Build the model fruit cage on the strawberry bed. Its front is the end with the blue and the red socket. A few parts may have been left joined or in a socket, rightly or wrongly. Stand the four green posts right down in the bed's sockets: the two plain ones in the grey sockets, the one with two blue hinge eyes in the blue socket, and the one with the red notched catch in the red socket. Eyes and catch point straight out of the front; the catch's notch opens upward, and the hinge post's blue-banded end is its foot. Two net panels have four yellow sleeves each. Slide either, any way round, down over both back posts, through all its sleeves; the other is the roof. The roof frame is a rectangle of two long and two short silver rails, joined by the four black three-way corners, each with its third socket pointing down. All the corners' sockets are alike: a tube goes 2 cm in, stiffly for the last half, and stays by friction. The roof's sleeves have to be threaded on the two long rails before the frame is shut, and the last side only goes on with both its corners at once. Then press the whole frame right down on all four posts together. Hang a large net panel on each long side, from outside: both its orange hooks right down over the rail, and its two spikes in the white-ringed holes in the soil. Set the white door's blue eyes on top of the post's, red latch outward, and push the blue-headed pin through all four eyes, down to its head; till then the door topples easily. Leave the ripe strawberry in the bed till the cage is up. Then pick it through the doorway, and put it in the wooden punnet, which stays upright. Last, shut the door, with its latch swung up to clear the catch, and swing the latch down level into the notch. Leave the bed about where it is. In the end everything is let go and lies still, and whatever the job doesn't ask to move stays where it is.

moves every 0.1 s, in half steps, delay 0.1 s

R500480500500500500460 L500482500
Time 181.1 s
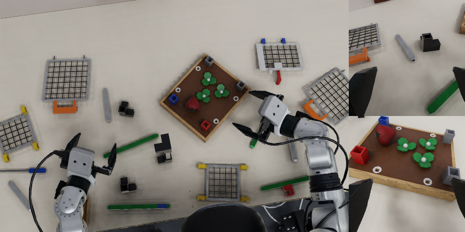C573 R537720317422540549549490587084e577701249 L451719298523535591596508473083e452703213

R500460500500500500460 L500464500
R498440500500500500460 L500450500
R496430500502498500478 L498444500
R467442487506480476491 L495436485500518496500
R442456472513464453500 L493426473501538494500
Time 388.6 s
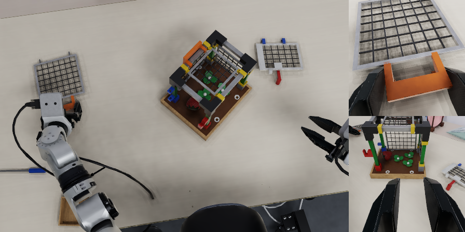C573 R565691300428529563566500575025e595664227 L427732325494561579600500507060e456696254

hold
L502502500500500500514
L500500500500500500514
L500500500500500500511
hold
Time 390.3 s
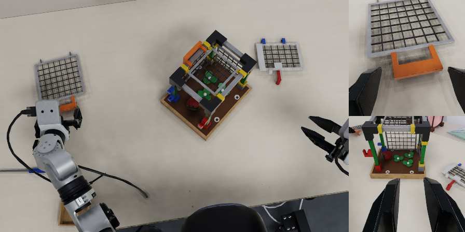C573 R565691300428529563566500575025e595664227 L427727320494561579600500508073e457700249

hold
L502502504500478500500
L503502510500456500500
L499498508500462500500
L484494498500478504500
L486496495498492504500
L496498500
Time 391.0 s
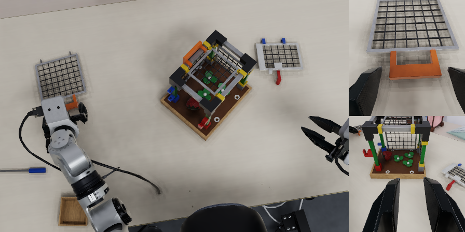C573 R565691300428529563566500575025e595664227 L428728321480561577597499525073e462701252

hold
L498496502
hold
hold
hold
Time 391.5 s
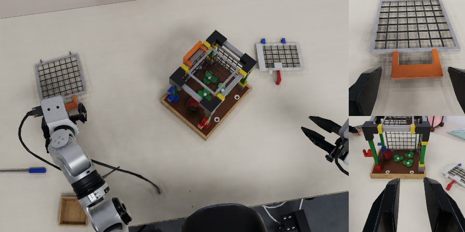C573 R565691300428529563566500575025e595664227 L428728321479561577597500526073e463701252

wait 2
L499510512500498500500
L496518524500494500500
L493522527
L496522524
L496518518
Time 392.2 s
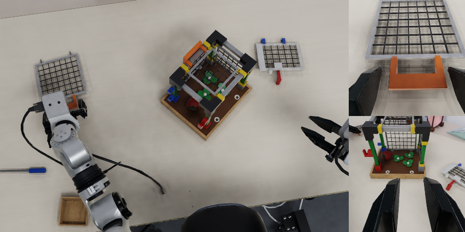C573 R565691300428529563566500575025e595664227 L427730324477562575596501529073e463699255

L496510516
L499504510
L499500506
L500496504
L500496504
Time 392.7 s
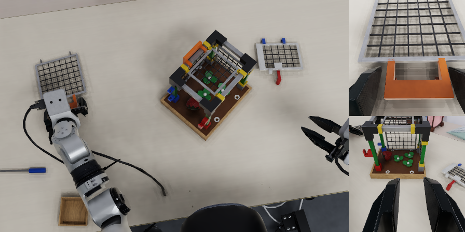C573 R565691300428529563566500575025e595664227 L427733326477562575596501529073e462697257

L500494504
L500494504
L500496504
hold
hold
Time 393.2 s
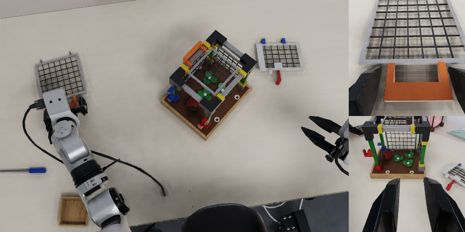C573 R565691300428529563566500575025e595664227 L426732327477561576596500529073e462697257

hold
hold
L500500498500500500460
L500500498500500500460
L500500500500500500460
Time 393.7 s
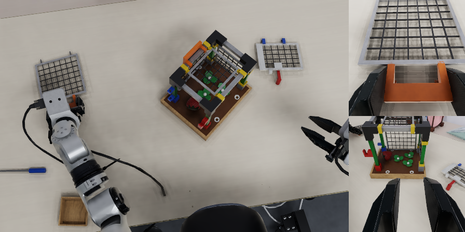C573 R565691300428529563566500575025e595664227 L426732327477561576596500529056e462697257

L500502498500500500460
L500502498500500500460
L500502500500500500460
R487494449531484511500 L502478500
R472488397560470524500 L502458500502500502490
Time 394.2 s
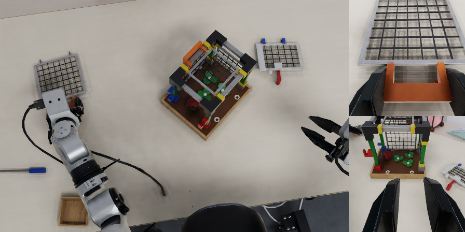C573 R565690298427524564565498576025e594668224 L426732326477561575596500529056e462697256

R444494368576460523500 L510424521514506521490
R418502368575454517500 L522404540526514541490
R420508392557462509500 L544382548539520558490
R434510415544470506500 L556366549548522569490
R457508450522480500500 L581358538551524573490
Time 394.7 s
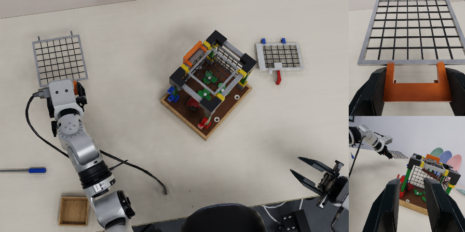C573 R555689276414484548551468580025e590684212 L431715333472542586596516523056e465700255

R476504474510488499500 L596360525549526573490
R487504487500494498500 L618374509545532577490
R491502491 L630384502538536582490
R491502493 L647402498534544584490
R493502493 L651412496530548581490
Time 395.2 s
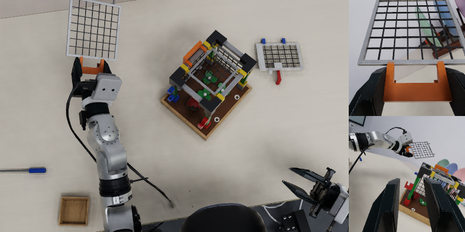C573 R552689272411480542546461580025e588687211 L453689337485498599579560513056e467704250

R494502495 L656424489527552577490
R496502498 L654432483525554573490
L652430470530554569490
L646432460530554567490
L638432445534550566490
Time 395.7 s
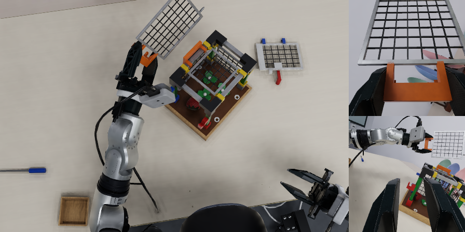C573 R551689271411480541546462580025e588687211 L486672334533481593538593505056e461700252

L629428434540546564490
L616436417546544561490
L608444404550542561490
L596492395546542561490
L589532392542542562490
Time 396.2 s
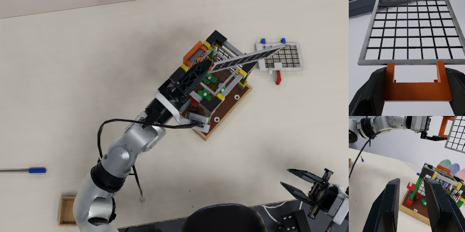C573 R551689271411480541546462580025e588687211 L517658314577484562492594534056e455691257

L568580402529540559490
L553604411519540556490
L532618421509536551490
L519624425503534549490
L508602440501526536490
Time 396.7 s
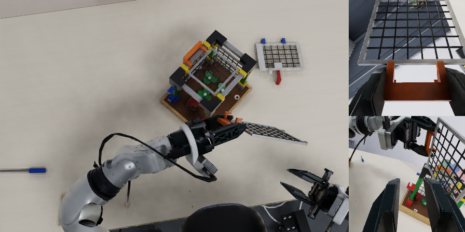C573 R551689271411480541545462580025e588687211 L529682293593516533468579552056e450689255

L502578456499522528490e499510490
L498538480499510514490
L496510500
L495494514502494498490
L496490516502494496490
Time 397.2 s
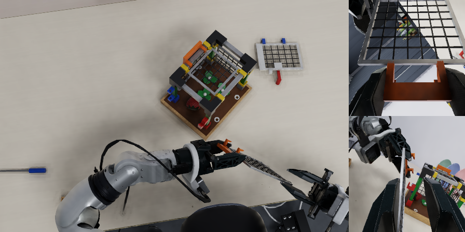C573 R551689271411480541545462580025e588687211 L530693285593530521463575555056e449689254

L496488516503494494490
L496486516503494494490
L495490514502496496490
L497494508
L500498504
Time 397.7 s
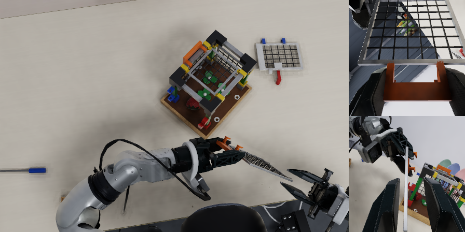C573 R551689271411480541545462580025e588687211 L529692287593528523463575555056e449690254

hold
hold
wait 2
R487508507
R475514514
R468514517
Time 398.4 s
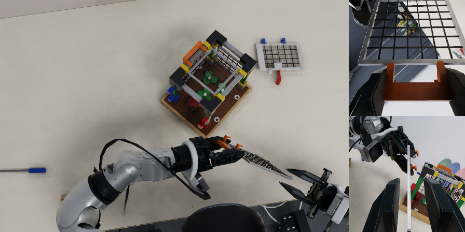C573 R550690272411481541545462580025e588688212 L529691287593528524464575555056e449690254

R468512515
R475508514
R481504510
R489502507
R494500501
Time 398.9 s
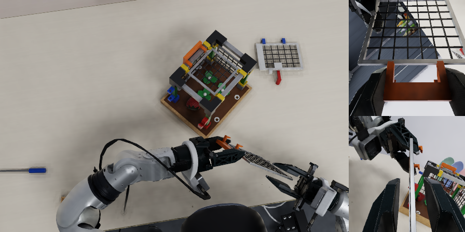C573 R544692275411482541545462581025e587691214 L529691287593528524464575555056e449690254

hold
hold
hold
hold
R500498502502500502475
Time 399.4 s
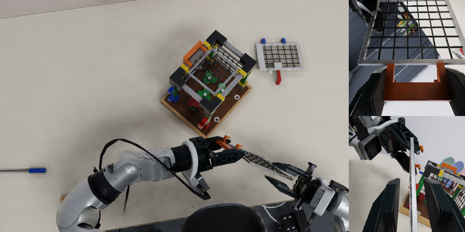C573 R544692275411481541545462581025e587692214 L529691287593528524464575555056e449690254

R500498502502500502475
R500498500500500502489
hold
hold
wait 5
L500498500500500500518
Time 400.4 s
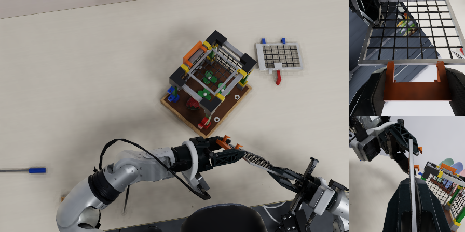C573 R544692275411480541546462580004e587692214 L529692287593528524464575555056e449690254

L498498500500500500518
L496498500500498500515
L496498500
L478494494
L461490488
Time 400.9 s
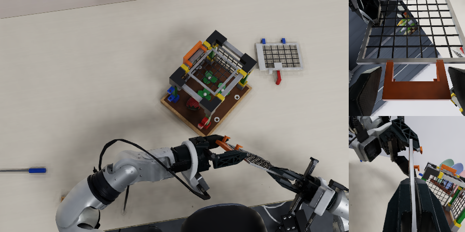C573 R544692275411480541545462581004e587692215 L528691288593528525463575555073e447689252

R481476512492490519498 L445470491487492493500
R460448524484480541497 L438450492477482486500
R447436525477470550498 L434438518450462473500
R448434519473468550498 L430436544431448467500
R455450508476470536497 L430452556411446463500
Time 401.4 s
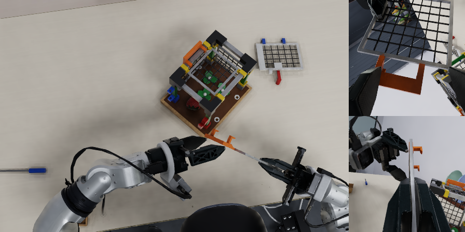C573 R538683279413463533543479588004e587694220 L516683289590526534463586534073e440684246

R456464494479468526497 L430470558403450465500
R467482483491474511497 L435494552393456468500
R476490478502480504497 L438506544388464469500
R486494479506486499497 L458512516387484467500
L479506488391502463500
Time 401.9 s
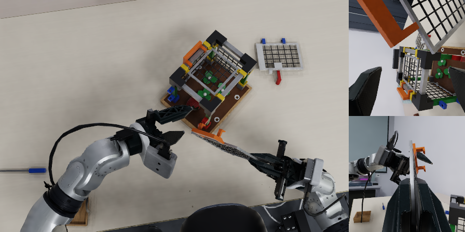C573 R532677279415453525530495595005e587696226 L502679298586536538487585448073e438678245

L492494475393516460500
L504484462396526456500
L508462457402538452500
L506446454408548449500
L501434468421554444500
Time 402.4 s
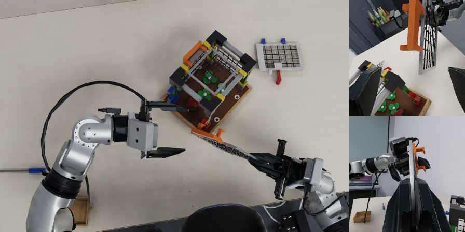C573 R531677279415453524530495595005e587696226 L503674291598517494489530405073e441678251

L494428479431556443500
L491454493457536464500
L490480499479516484500
L494498497494504497500
hold
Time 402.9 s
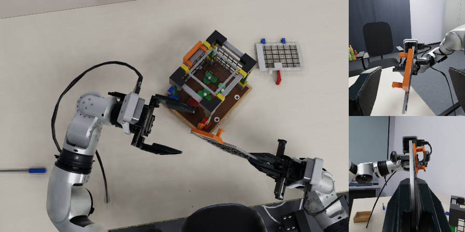C573 R531677279415453524530495595005e587696226 L503665289595487470471506404073e447680258

hold
hold
L498498498502500500460
L498498498502500500460
L500498500502500500460
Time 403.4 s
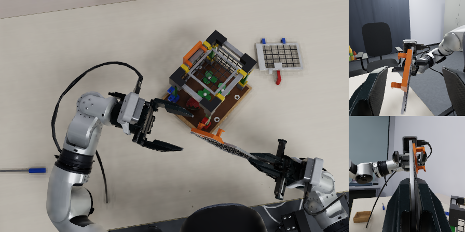C573 R531677279415453524530494595005e587696226 L503665288594487470470505405040e447680258

L500500500500500500472
L500500502500500500485
hold
hold
hold
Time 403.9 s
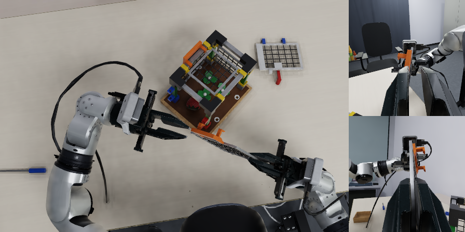C573 R531677279415453524530494595005e587696226 L503665289594487470470506405013e448678259

hold
L514506501509512495500
L526512504517524488500
L536520505515518491500
L530524505507508493500
L528524499498506496500
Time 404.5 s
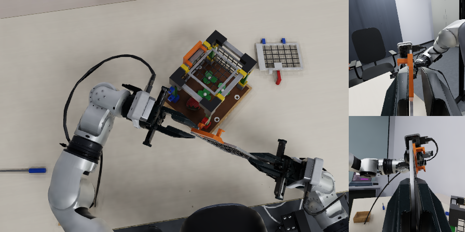C573 R531677279415453524530494595005e587696226 L508666288590486458461516409013e450674263

L522512496
L517510494
R496498498 L513508493
R494500495 L511508491
R494500495 L511508491
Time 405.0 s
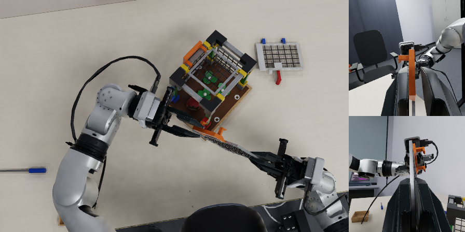C573 R532677280415453525531494595005e587696226 L510667289590484459461517409013e452675264

R496498496 L507506495
hold
hold
L500502500500498500487
L500500500500498500487
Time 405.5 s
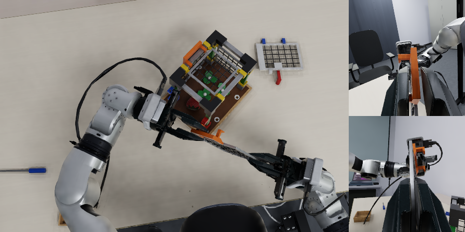C573 R531677279415453524530494595005e587696226 L511668288589484457459516410010e452675264

L500500498500500500494
L500500498500502500494
L500500500500500500494
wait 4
R500500500500502500540
R502500500500502500540
R502502500500500500540
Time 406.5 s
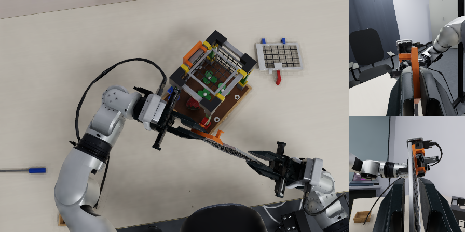C573 R531677279415453524530494595034e587696226 L511669288589485457459516410007e452675264

R504502500500500500540
R522502496500502500536
R539504492500502500520
R558508502493508491506
R567510512490512483500
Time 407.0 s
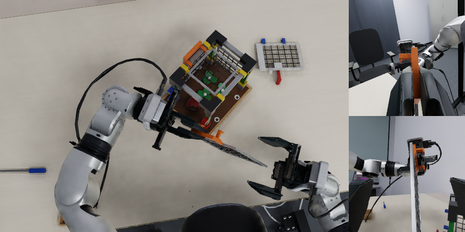C573 R535678278415454525530495595083e588693224 L511669288589485457459516410007e452675264

R584524548476526462500
R597536578463540442500
R606542594456550432500 L497470488478478500494
R609538599456552430500 L495442473456456500494
R592526585467544443500 L506444474443444507494
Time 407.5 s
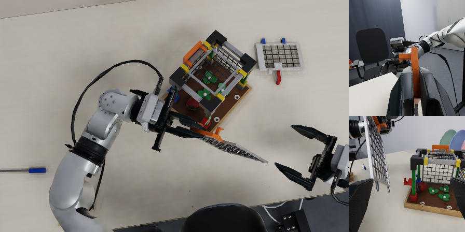C573 R553688289414500550550503586083e595676222 L510666288593483469470509405007e449674261

R578516570476536456500 L529460487443446513494
R548502543490522477500 L539488516447442527494
R528496523497512490500 L539510536452440540494
R515492511500506498500 L545532555463440551494
R511492509 L544550568468440557494
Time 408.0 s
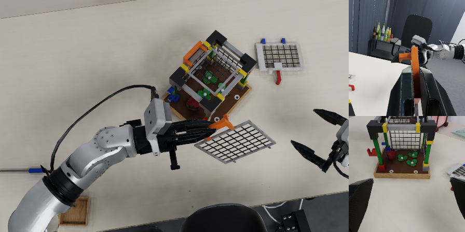C573 R564692298427528562564500576083e595666226 L517662292597504524524470408007e441665253

R509494507 L546570585482442563494
R509494507 L539572600498442568494
R506494505 L527580619512442567494
R504496504 L538598608508454559494
L521588596512462543494e585516532
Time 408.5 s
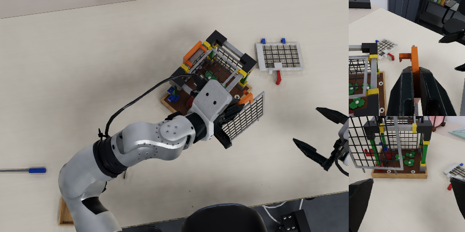C573 R565691299428528563565500576083e595665226 L531677309572545554565487425007e459667269

L511564579513472531494e568522521
L497532552510482517494
L489508533507490509494
L491498515506494505494
L495496508
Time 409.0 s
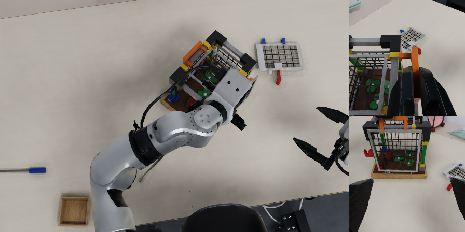C573 R565691299428528563566500575083e595665226 L533686318559551563574499432007e469670272

L497494506
L500494504
L500496504
L500496504
hold
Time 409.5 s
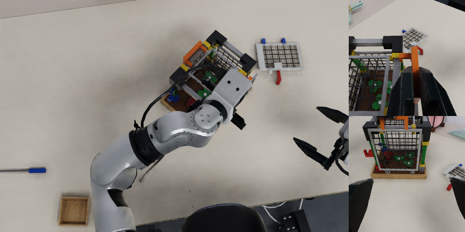C573 R565691299428528563566500575083e595665226 L532686319558551564574500433007e469670272

hold
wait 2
L496504504
L491508507
L489510511
L485514515498500500494
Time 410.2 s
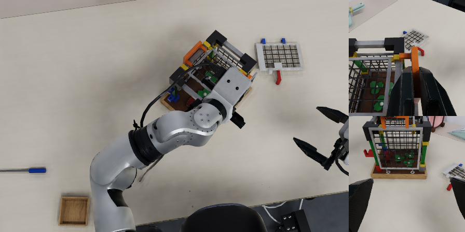C573 R565691299428528563566500575083e595665226 L532686319558550564574501433007e469669272

L489514511
L491510507
L496508502
L496506502
L496506502
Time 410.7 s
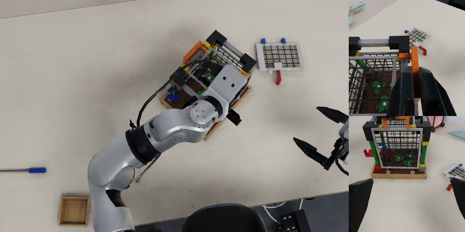C573 R565691299428528563566500575083e595665226 L531687321558550564574500432007e468670272

L496506502
L498504502
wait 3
L500506500
L500512500
L500510500
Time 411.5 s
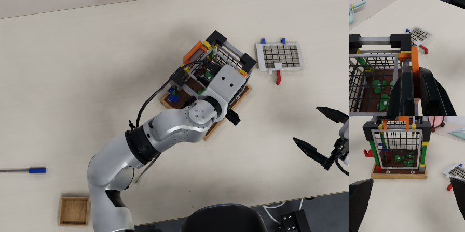C573 R565691299428528563566500575083e595665226 L530688321558551564574500433007e468670272

L502510498
L502512498
L502510498
L502512496
L502514496
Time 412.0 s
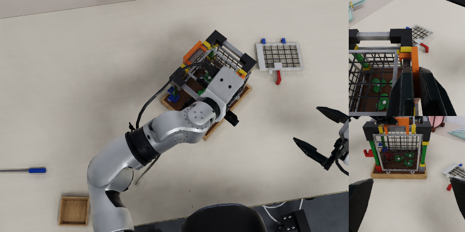C573 R565691299428528563566500575083e595665226 L530691321558551564574500433007e467672271

L502512496
L504512496
L504516496
L502516496
L500500500500500500494
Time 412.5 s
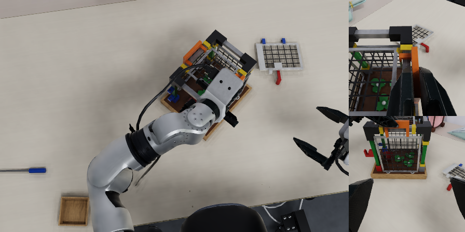C573 R565691299428528563566500575083e595665226 L530692321558550564574500433007e467673271

hold
hold
hold
R496516520515480469460 L500502500498500500518
R492532539530460439460 L500502500498500502518
R495552548536448417460 L500498498498500500513
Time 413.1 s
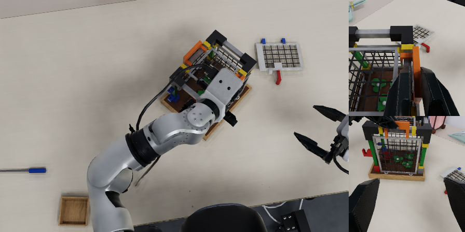C573 R563690303426530560560489579059e595666230 L530692322558550565574500433016e467673271

R508576539530450412466 L502494496
R509604535521452408479 L495478487
R511604537521452402492 L488464481
R510584543529450402500 L470452481504498496500
R510574545533448403500 L457450484509494495500
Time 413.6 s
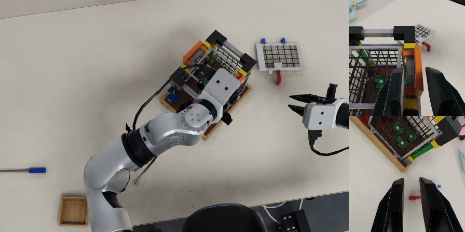C573 R560699315432559545502441580016e591673249 L527689320557550565575500434023e464672270

R510568547533446403500 L419460506520490496500
R507564549533446405500 L389476526528488499500
R507560551535446407500 L368490532537492512500e415520442
R507558549537444407500 L367496525540500522500e420512432
R505554551537442407500 L367514509535512537500
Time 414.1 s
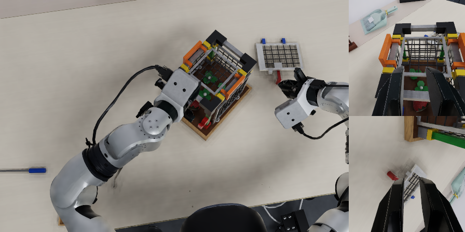C573 R559711327464582545433444548016e581675264 L504686323550541576580512441023e449672262

R505550555537442407500 L370526496527520549500
R502542558539444409500 L382550477512528559500
R500536560541444411500 L389570465502530564500
R500516542528464442500 L390580455490530563500
R498498524515482469500 L388586449482528565500
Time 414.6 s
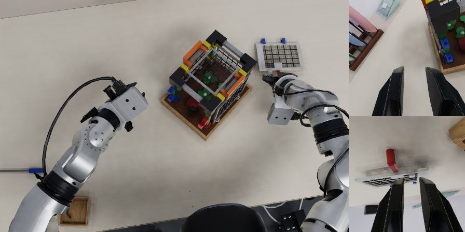C573 R559722338495581558400491504016e574675270 L475695320545551573558546432023e436668246

R497488512507494491500 L387588439472526562500
R491488509505494494500 L384590433466524561500
R491488507504494496500 L378586426460520558500
R493488507504496496500 L377580422456518556500
R493492505 L371572415452514556500
